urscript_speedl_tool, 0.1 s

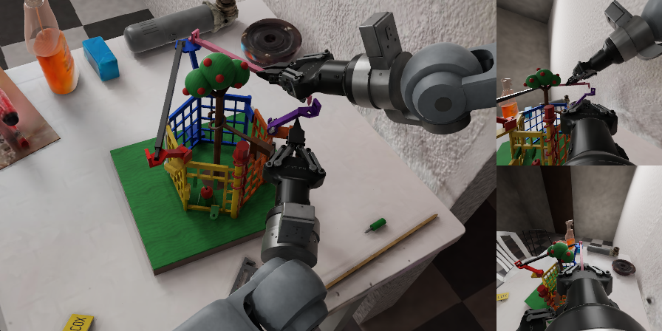R 67 575 593, -68 50 54, 63 2 78, 9. L 125 620 530, 10 1 99, 99 0 -10, 0. Camera 845, 6 81 58, 100 -8 0

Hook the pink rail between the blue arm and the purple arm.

speedl(in_tool([-0.016, 0.001, 0.009, 0.00, 0.09, -0.01]), a=5) # right
rq_move(255) # right
speedl(in_tool([0.000, 0.000, 0.000, 0.00, 0.00, 0.00]), a=5) # left
rq_move(255) # left
